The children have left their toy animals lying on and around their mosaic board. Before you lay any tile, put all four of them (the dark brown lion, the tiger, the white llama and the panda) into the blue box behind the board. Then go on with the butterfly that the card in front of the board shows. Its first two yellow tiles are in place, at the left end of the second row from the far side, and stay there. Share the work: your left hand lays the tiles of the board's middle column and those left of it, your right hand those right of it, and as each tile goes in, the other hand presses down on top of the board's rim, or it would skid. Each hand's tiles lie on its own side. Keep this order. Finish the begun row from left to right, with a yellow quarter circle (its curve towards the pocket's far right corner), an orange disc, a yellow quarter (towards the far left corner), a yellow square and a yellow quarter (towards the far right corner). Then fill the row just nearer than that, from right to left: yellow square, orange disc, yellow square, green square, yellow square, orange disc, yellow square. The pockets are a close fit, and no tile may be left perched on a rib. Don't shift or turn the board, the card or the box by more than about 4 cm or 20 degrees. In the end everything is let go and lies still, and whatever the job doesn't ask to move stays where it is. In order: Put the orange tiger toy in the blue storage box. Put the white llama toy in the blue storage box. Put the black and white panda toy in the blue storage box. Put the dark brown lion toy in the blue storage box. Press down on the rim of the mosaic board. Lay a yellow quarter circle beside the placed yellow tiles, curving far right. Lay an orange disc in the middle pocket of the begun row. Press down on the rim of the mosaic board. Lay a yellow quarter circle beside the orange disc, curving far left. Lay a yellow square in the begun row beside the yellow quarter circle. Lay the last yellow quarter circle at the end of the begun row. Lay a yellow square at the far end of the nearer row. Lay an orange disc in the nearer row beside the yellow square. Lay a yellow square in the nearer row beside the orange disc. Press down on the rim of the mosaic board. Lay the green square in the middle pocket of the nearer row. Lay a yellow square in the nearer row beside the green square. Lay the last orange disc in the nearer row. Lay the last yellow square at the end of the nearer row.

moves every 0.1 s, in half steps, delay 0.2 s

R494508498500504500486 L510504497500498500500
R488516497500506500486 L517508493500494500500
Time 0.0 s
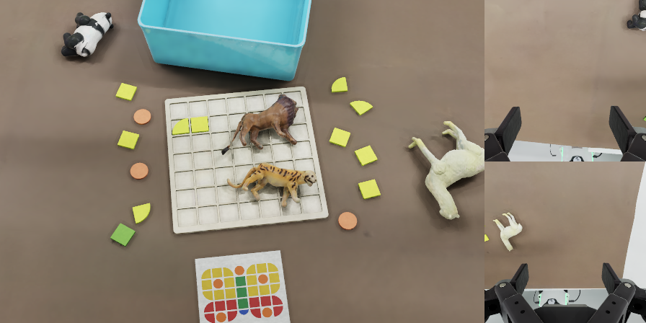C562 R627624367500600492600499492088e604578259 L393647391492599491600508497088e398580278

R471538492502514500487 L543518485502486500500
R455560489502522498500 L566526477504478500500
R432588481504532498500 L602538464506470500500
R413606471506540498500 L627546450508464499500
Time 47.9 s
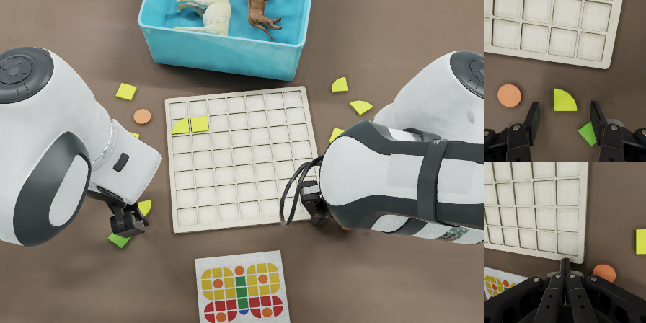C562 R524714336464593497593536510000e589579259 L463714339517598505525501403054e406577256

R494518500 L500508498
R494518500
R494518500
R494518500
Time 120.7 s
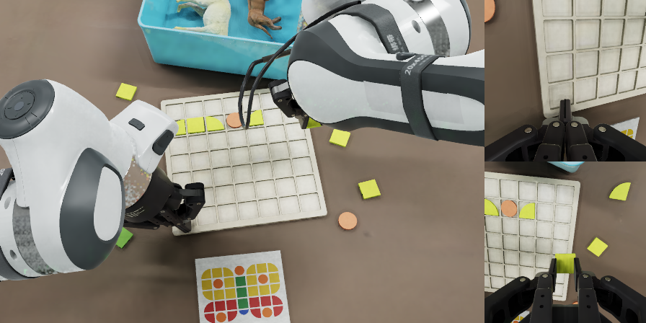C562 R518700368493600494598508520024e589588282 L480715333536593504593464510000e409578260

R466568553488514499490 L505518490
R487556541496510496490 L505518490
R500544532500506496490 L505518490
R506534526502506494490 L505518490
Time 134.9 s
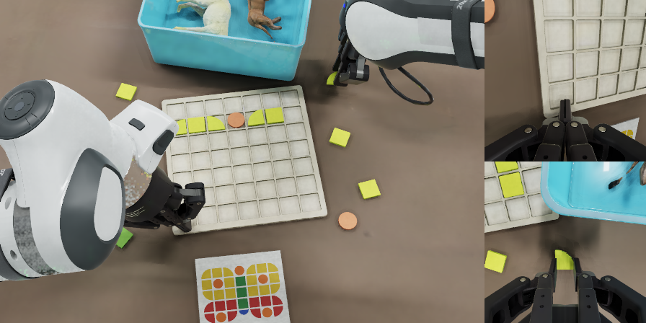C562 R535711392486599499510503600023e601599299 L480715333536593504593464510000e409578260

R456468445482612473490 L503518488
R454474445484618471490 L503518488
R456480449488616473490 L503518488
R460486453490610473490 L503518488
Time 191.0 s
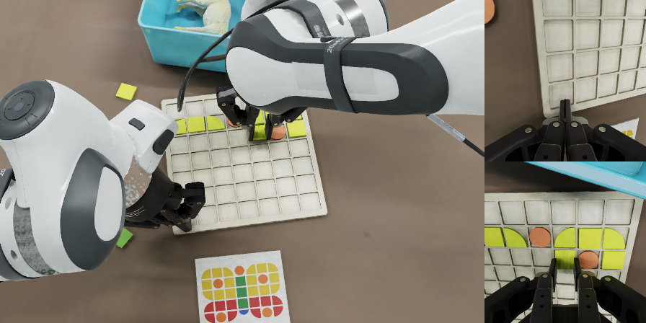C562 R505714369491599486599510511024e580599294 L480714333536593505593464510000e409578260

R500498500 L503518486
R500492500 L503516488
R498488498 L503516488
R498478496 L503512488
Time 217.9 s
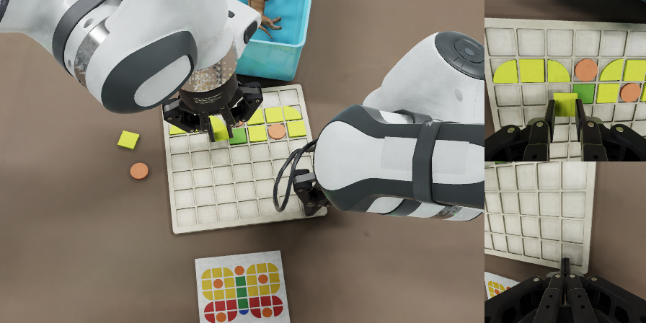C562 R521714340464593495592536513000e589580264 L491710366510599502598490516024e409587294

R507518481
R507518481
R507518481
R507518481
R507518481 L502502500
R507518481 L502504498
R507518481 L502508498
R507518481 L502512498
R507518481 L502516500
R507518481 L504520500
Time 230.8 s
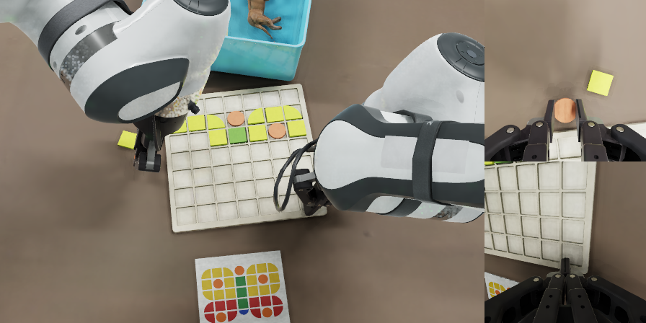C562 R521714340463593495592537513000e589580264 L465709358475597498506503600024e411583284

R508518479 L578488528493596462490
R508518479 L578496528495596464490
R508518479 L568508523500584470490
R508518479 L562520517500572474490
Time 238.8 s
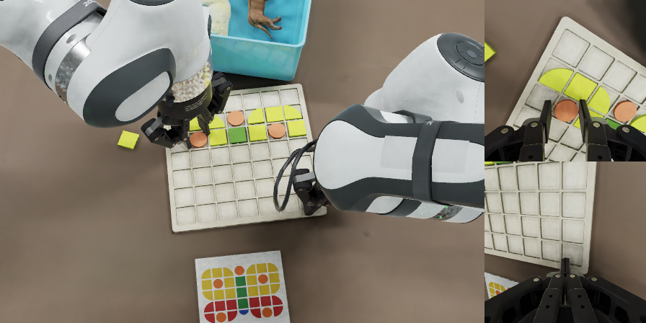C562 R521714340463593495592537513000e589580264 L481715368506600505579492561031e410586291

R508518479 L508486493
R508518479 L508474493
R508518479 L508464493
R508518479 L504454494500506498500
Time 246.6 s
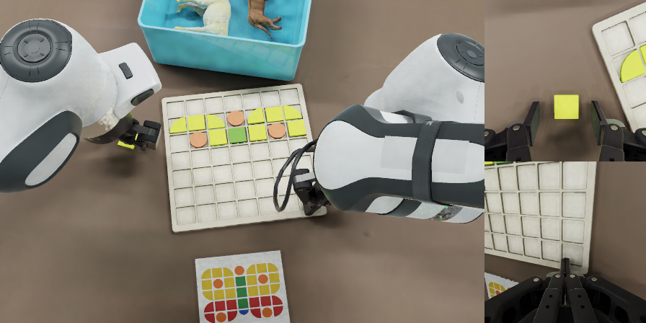C562 R521714340463593495592537513000e589580264 L456716367508596525596500473054e407580275

R508518479
R508518479 L502502496
R508518479 L500502496
R508518479 L500502496
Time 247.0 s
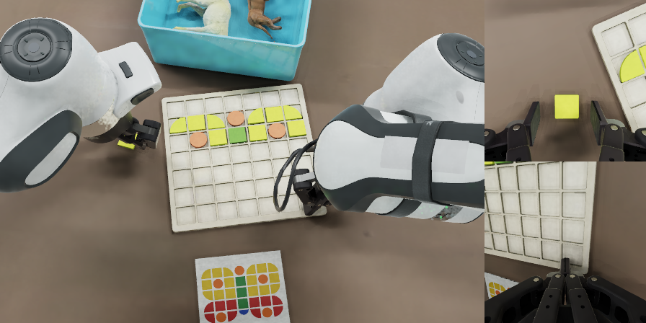C562 R521714340463593495592537513000e589580264 L457715367507596526596500473054e407580275

R508518479
R508518479
R508518479 L498506498
R508518479 L498508498
R508518479 L500506500
R508518479 L500506500
R508518479 L500504502
R508518479 L500504502
R508518479 L500504502
R508518479 L500504502
R508518479 L500504504
R508518479 L502502504
R508518479 L502502504
R508518479 L502502504
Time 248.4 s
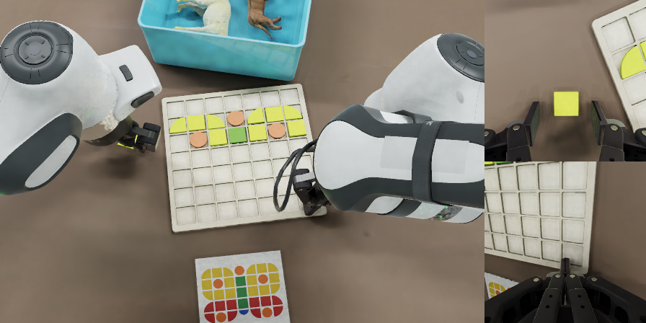C562 R521714340463593495592537513000e589580264 L456716366507597525596500473054e407580275

R508518479 L500502504
R508518479 L500502504
R508518479 L500504502
R508518479 L500504502
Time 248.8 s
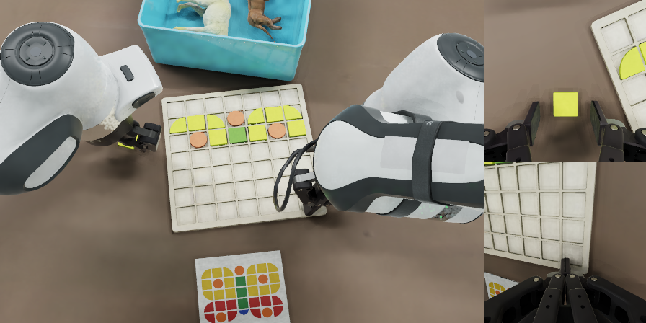C562 R521714340463593495592537513000e589580264 L457716367507596526596500473054e407580275

R508518479 L500504502
R508518479
R508518479
R508518479
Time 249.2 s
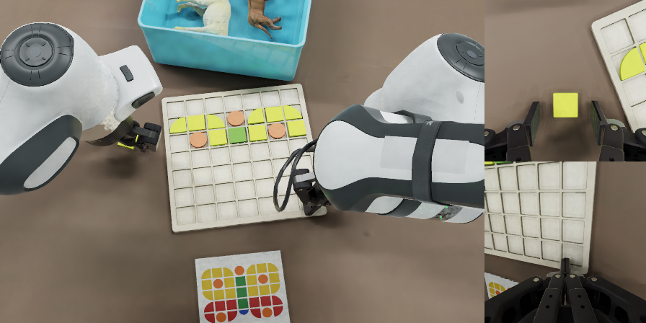C562 R521714340463593495592537513000e589580264 L457716367507596526596500473054e407580275

R508518479
R508518479
R508518479
R508518479 L500496502500500500460
R508518479 L500496502500502500460
R508518479 L500496502500502500460
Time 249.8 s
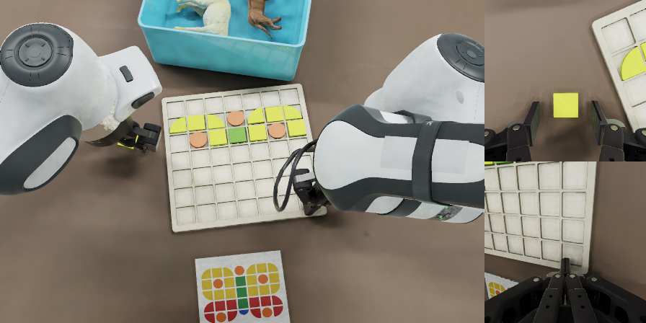C562 R521714340463593495592537513000e589580264 L456716367507596526596500473052e407580275

R508518479 L500500496498502502463
R508518479 L500500494498502502477
R508518479 L500500494498502502477
R508518479 L500496494498502502477
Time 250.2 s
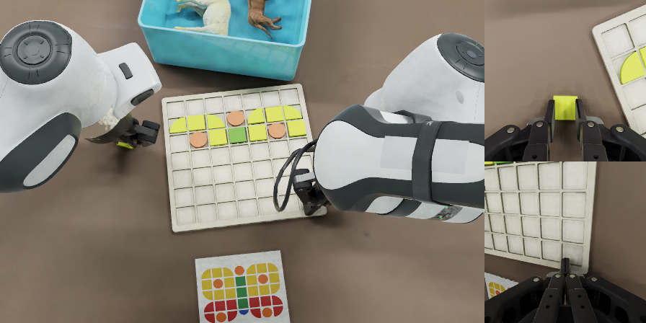C562 R521714340463593495592537513000e589580264 L457716368508596526596500473024e407580275

R508518479 L500492494
R508518479 L502480494498500500490
R508518479 L506470494496496500490
R508518479 L521456492490486497490
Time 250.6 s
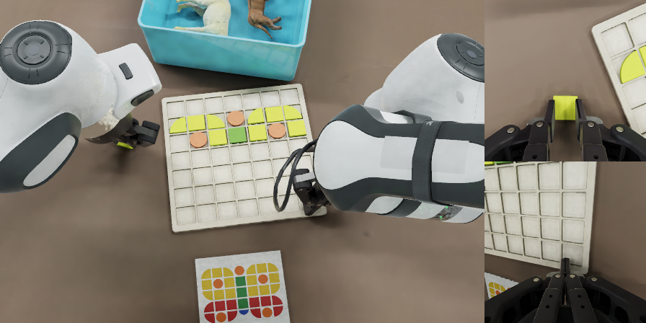C562 R521714340463593495592537513000e589580264 L457716368508596526596500472024e407580275

R508518479 L539444491484476495490
R508518479 L563440489477466494490
R508518479 L581440488473458492490
R508518479 L589458485469450490490
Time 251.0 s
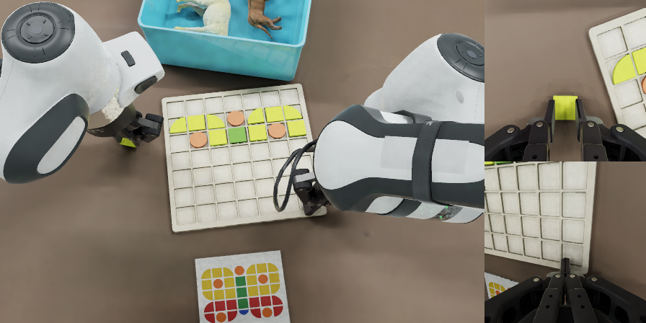C562 R521714340463593495592537513000e589580264 L460712367508598519598496481024e408580274

R508518479 L593478487467448489490
R508518479 L581502490471456490490
R508518479 L570520493473464490490
R508518479 L550528496481476491490
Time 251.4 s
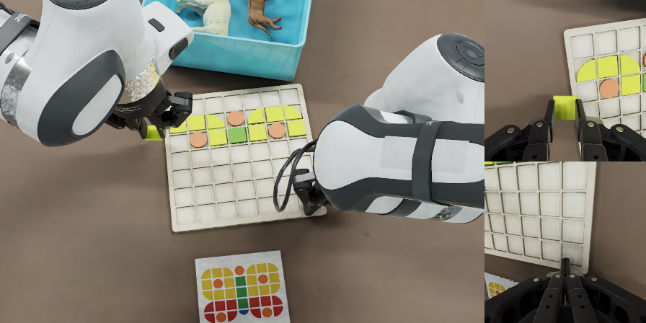C562 R521714340463593495592537513000e589580264 L470706365507599509600493504024e409580276

R508518479 L534526499488484495490
R508518479 L522518500492490497490
R508518479 L516508501496494498490
R508518479 L512500501
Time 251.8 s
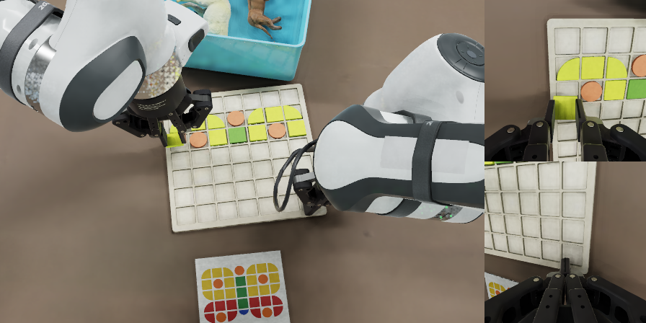C562 R521714340463593496592537513000e589580264 L475711364510599501599490513024e408582282

R508518479 L510496503
R508518479 L510494503
R508518479 L510494503
R508518479 L510494501
R508518479 L508496501
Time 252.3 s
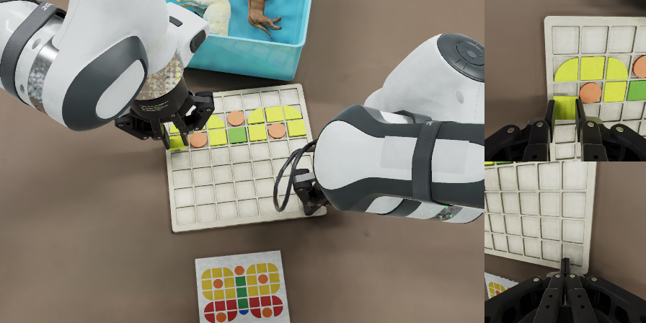C562 R521714340463593496592537513000e589580264 L476711364510599501599490513024e408583284

R508518479 L504498502
R508518479
R508518479
R508518479
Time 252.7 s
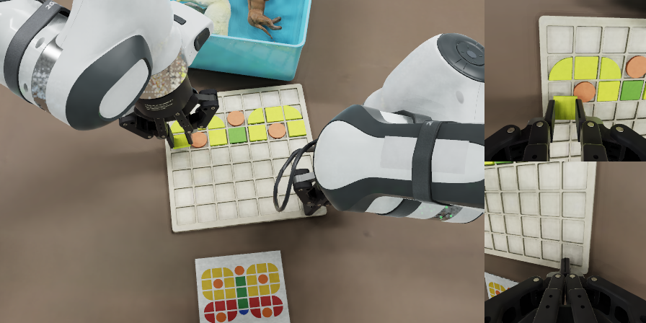C562 R521714340463593496592537513000e589580264 L477711364511599501598489515024e409583284

R508518479
R508518479
R508518479
R508518479
R508518479
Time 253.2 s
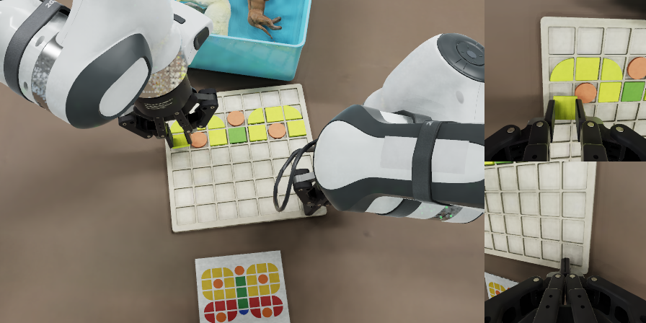C562 R521714340463593496592537513000e589580264 L477711364510599501598490515024e409583284

R508518479 L500502500
R508518479
R508518479 L500508500
R508518479 L500512502
R508518479 L500516502
R508518479 L500518502
R508518479 L502516504
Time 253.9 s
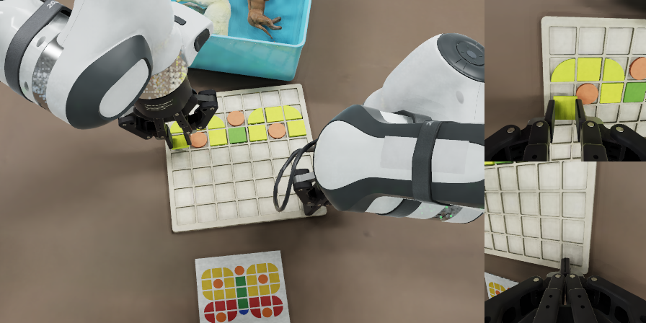C562 R521714340463593496592537513000e589580264 L476712364510600500598490515024e409583285

R508518479 L504514504
R508518479 L504510506
R508518479 L504508506
R508518479 L504506506
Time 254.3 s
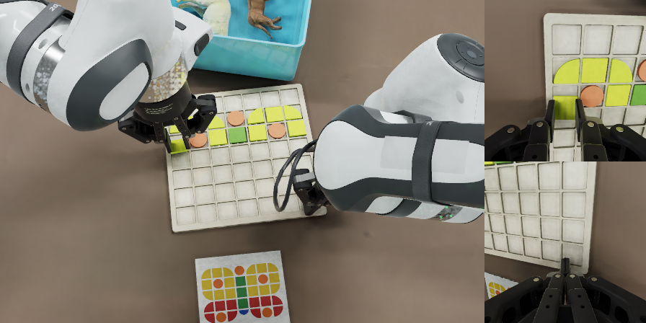C562 R521714340463593496592537513000e589580264 L476714364509600499599491515024e409584286

R508518479 L504506506
R508518479 L504506506
R508518479 L504504506
R508518479 L502506504
R508518479 L502506500
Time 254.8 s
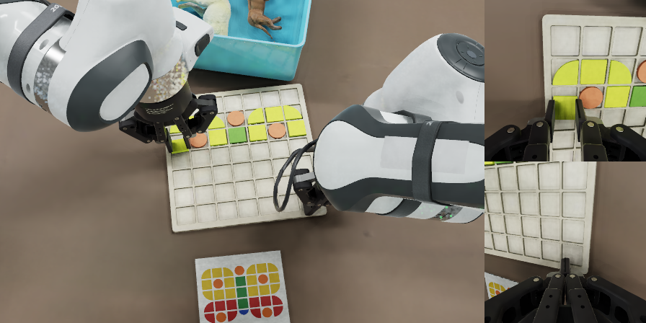C562 R521714340463593496592537513000e589580264 L476714364509600500598491515024e409584287

R508518479 L502506498
R508518479 L502504496
R508518479 L502504496
R508518479 L502504496
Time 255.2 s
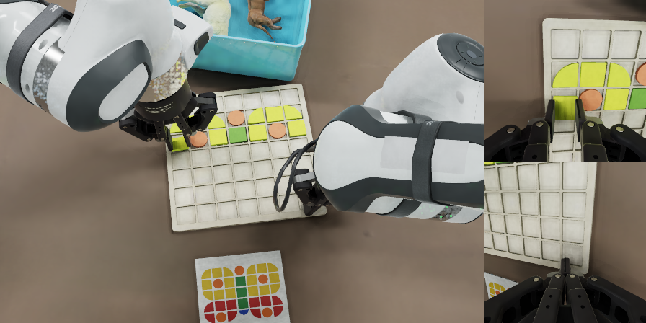C562 R521714340463593496592537513000e589580264 L476714365510600501598490515024e408584287

R508518479 L502504496
R508518479 L502504496
R508518479 L502504496
R508518479 L496506498
R508518479 L490506499
R508518479 L484506501
R508518479 L480506504
R508518479 L480506502
R508518479 L480508500
R508518479 L482506501
R508518479 L483504507
R508518479 L485502511
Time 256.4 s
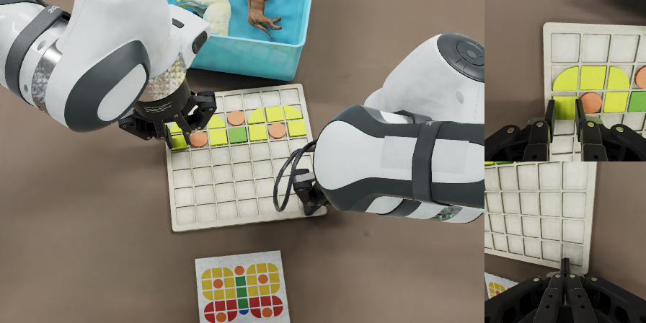C562 R521714340463593496592537513000e589580264 L476714366510599502598489515024e408584287

R508518479 L485500515
R508518479 L487500513
R508518479 L489500511
R508518479 L492502503
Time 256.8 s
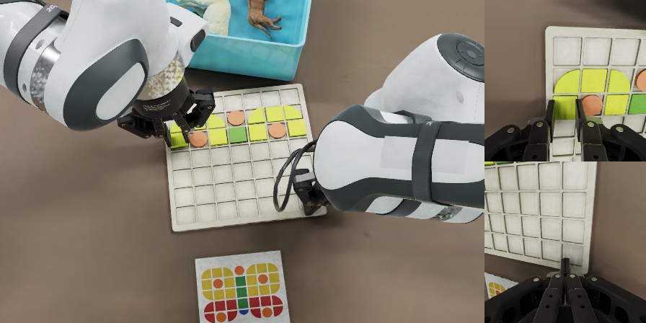C562 R521714340463593496592537513000e589580264 L476714367511599502598489516024e408584287

R508518479 L496504496
R508518479 L496504496
R508518479 L496502496
R508518479 L496502496
R508518479 L496502496
R508518479 L496502496
R508518479 L496502496
R508518479 L496502496
R508518479 L496502496
R508518479 L496502496
R508518479 L496502496
R508518479 L496502496
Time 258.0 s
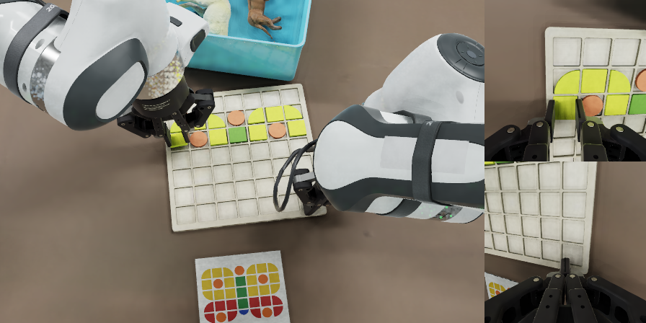C562 R521714340463593496592537513000e589580264 L476714367511599502598489515024e408584287

R508518479 L496502496
R508518479 L496502496
R508518479 L496502496
R508518479 L496502496
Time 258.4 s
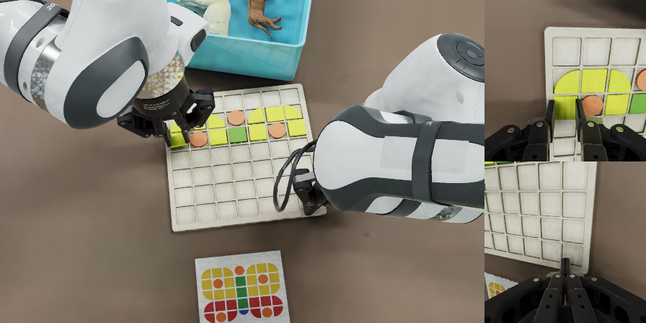C562 R521714340463593496592537513000e589580264 L476714367510599501598489514024e408584287

R508518479 L496502496
R508518479 L496502496500500502514
R508518479 L496502496500500502508
R508518479 L498500498500500502508
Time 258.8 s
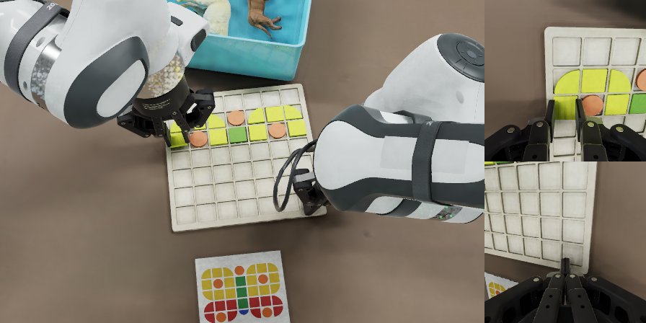C562 R521714340463593496592537513000e589580264 L476714367510599501598490514024e408584288

R508518479 L500496502
R508518479 L502492502
R508516479 L504488504
R507514481 L504478504
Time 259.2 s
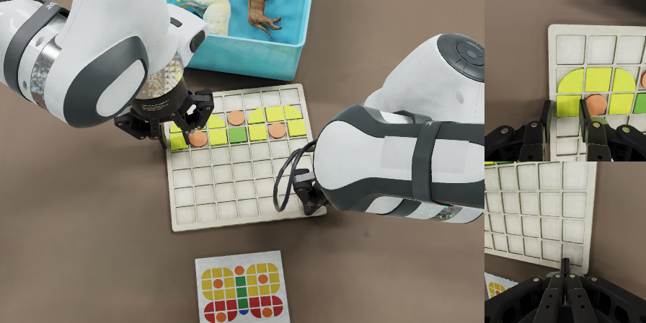C562 R521714340463593496592537513000e589580264 L475715366510600500598491514032e408584288

R507510483 L504468504
R505504488 L506450504
R503498490 L508432505
R502484494 L508410505506498498500
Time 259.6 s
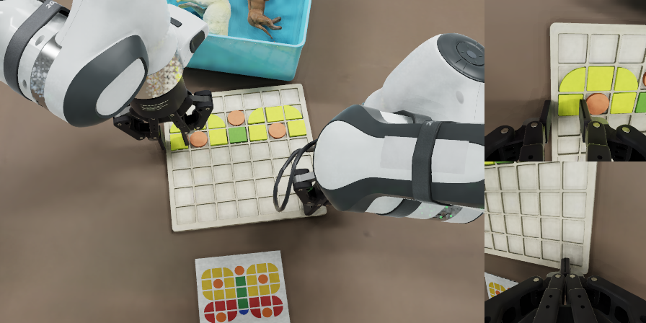C562 R521714340463593496592537513000e589580264 L474714366509600499599492514032e408584287

R502468496 L506392502506498498500
R510448503500500498500 L489380493506498498500
R517426511500500496500 L475376484508498499500
R540402525501500490500 L448378472508498501500
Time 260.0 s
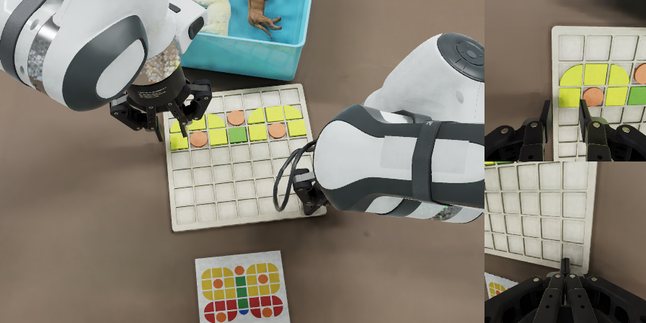C562 R521714340463593495592537513000e589580264 L474706366508600497599492514032e408582282

R561384533503502484500 L429384461508498503500
R588374545504502476500 L400392446508498505500
R604372552504504472500 L377400435511496507500
R621376559505504465540 L370408432511496507519
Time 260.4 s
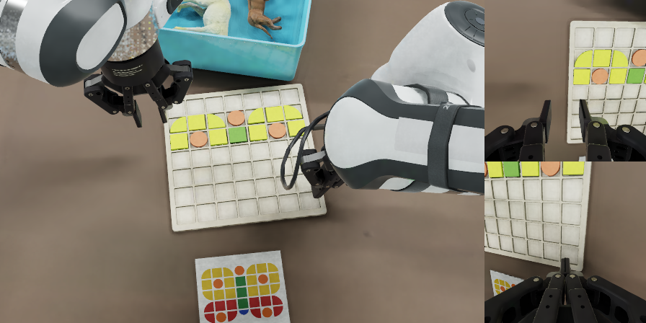C562 R526705346468595495593532515000e591579260 L465693363506600496599495513032e408579269

R629380564505504463540 L372414430511496507519
R625388563503506466540 L395426438512496505517
R619394559504506468537 L413436445512498503505
R600406548502506472525 L443450458512498499500
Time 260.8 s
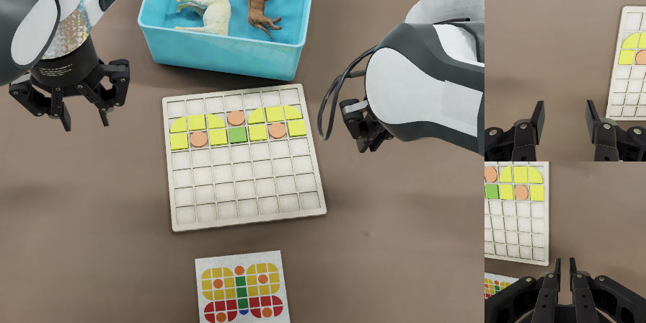C562 R544691356484599498597516516025e592578256 L445683354500600495599501514051e408578251

R585416540502506474513 L461460469510498497500
R562432525502506480500 L484468481510498495500
R543446515501504484500 L497474488510498495500
R528460504499504488500 L505478492510498495500
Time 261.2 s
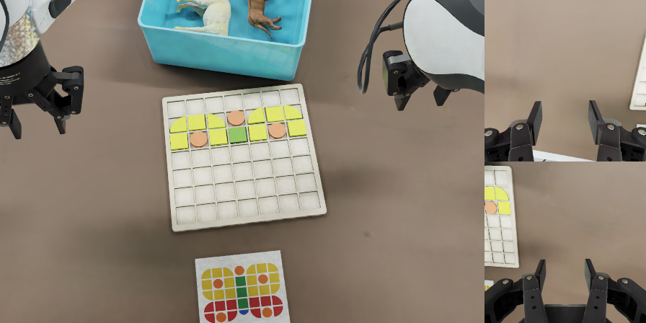C562 R557681365495600500599505516050e594578256 L436679350498600496599503514050e408579241

R518468499499504492500 L508478493510498495500
R512474497500506494500 L508478493510498495500
R512476495500506494500 L510478493510498495500
R512476495500506494500 L508478495510498495500
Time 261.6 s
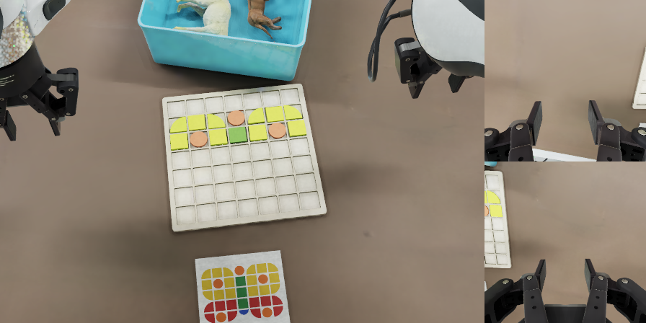C562 R559679366497600500599502516050e594578256 L436679349498600496599503514050e408580239

R512476495500506494500 L504482496508498497500
R510476495500504496500 L502488498506500500500
R508480495 L500496500
R506486496 L502502504
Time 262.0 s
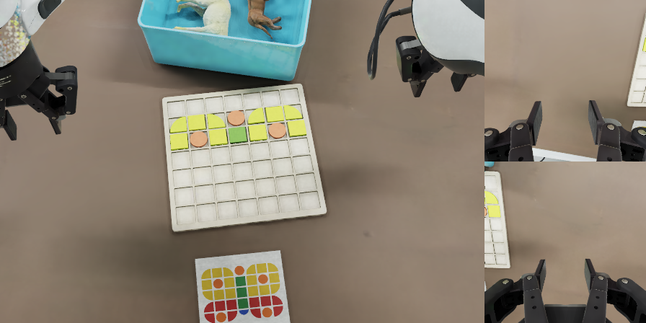C562 R560678366499600500599501514050e594578256 L436676348500600499599501515050e408580236

R506492494 L504504506
R504496494 L506506506
R504498494 L506504506
R502500494 L504504506
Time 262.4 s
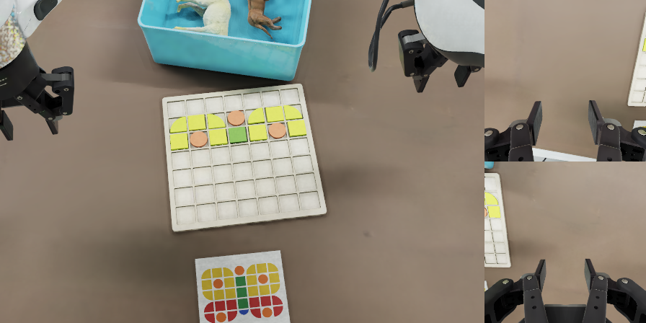C562 R560676366499600500599501514050e594578256 L436676348499600500599501515050e409581234

R502502494 L504504506
R502504494 L504504506
R502504494 L504504504
R502504496 L502502504
